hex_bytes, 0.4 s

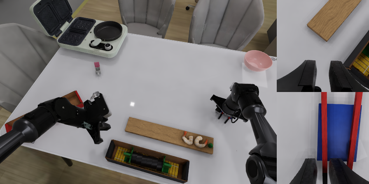R 366 676 340, 13 98 17, 76 1 -65, 13. L -119 576 246, 47 86 18, 36 0 -93, 13. Camera 695, 0 83 55, 100 0 0

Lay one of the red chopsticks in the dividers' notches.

7FC8027F97F87F5815FF0800800800800800800D78
